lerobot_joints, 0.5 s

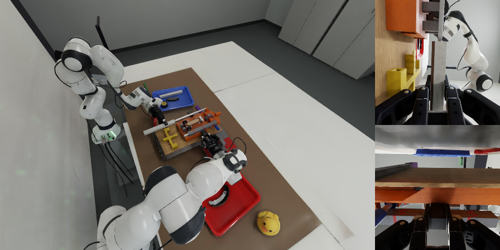R joints -9 35 19 -108 89 102 35, 586 -62 123, -2 100 1, -100 -2 -2, 25. L joints -28 -5 11 -158 -111 101 64, 380 91 151, 18 -98 -1, 5 0 100, 21. Camera 245 -528 951, 26 55 -79, 90 -43 0
{"right_j1.pos": -9.2, "right_j2.pos": 35.4, "right_j3.pos": 19.1, "right_j4.pos": -108.3, "right_j5.pos": 88.9, "right_j6.pos": 101.9, "right_j7.pos": 35.1, "right_grip.pos": 29, "left_j1.pos": -27.9, "left_j2.pos": -4.7, "left_j3.pos": 10.7, "left_j4.pos": -157.7, "left_j5.pos": -111.2, "left_j6.pos": 100.7, "left_j7.pos": 63.7, "left_grip.pos": 24}

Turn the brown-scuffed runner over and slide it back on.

{"right_j1.pos": -9.0, "right_j2.pos": 35.7, "right_j3.pos": 19.0, "right_j4.pos": -108.3, "right_j5.pos": 88.8, "right_j6.pos": 102.3, "right_j7.pos": 36.1, "right_grip.pos": 0, "left_j1.pos": -27.7, "left_j2.pos": -2.1, "left_j3.pos": 10.9, "left_j4.pos": -154.4, "left_j5.pos": -111.4, "left_j6.pos": 100.9, "left_j7.pos": 62.6, "left_grip.pos": 0}
